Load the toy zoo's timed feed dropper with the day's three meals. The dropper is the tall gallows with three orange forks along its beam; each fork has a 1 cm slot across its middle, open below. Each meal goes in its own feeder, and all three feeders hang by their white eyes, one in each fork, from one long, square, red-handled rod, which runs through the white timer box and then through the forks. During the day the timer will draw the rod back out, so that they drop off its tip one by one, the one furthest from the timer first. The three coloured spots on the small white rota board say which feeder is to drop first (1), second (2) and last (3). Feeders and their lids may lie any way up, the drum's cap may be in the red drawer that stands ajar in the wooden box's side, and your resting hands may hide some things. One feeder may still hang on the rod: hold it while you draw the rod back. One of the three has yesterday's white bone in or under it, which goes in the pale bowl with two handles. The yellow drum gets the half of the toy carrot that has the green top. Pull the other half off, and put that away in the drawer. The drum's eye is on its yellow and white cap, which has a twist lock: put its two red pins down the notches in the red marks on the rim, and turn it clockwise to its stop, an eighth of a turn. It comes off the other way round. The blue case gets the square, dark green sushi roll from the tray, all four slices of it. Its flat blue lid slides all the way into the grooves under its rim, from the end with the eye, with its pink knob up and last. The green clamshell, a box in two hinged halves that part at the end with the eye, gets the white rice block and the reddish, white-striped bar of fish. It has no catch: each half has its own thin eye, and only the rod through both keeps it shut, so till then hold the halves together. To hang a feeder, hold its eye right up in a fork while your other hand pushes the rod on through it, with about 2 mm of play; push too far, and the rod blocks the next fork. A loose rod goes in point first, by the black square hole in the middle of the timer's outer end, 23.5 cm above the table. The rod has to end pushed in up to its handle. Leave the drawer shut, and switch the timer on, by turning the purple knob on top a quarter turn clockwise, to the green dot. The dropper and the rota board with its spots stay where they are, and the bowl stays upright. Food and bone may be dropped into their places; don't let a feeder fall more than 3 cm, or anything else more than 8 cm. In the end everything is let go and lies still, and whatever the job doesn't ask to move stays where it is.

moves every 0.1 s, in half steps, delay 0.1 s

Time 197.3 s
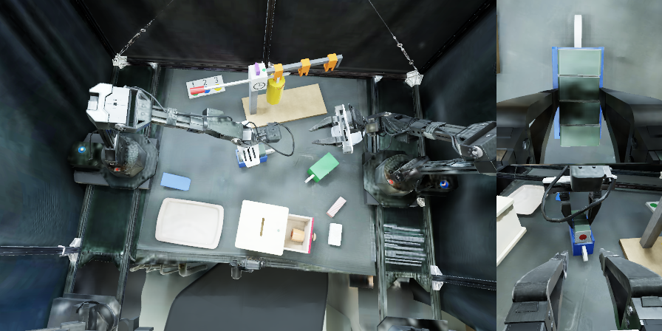C574 R548720335403522490489494599033 L504747331525596508477498597035

R500512500492502499500 L492510501
R502512498494502496500 L492510501
R502512498494502496500 L492510501
R502512498494502498500 L492510501
R502514500492502499500 L494508500
R500512498492502499500 L496504500
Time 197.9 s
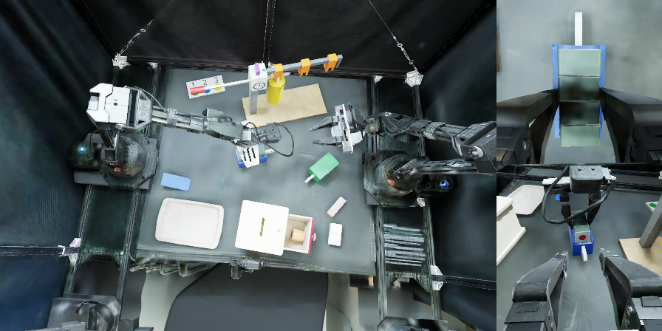C574 R548720335403522490489494599033 L503747331525597508477498597035

R502514498492502497500
R502514498494502496500
R502514498494502496500
R502512498494502496500
R502512498494502498500
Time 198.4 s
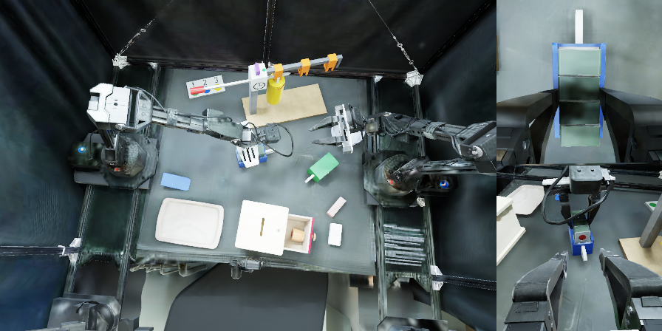C574 R548721335403523491489494599033 L503748331524597508477498597035

R502512498492502499500
R502512498492500499500
R502514496492500497500
R502514496492502497500
R502512498494502498500
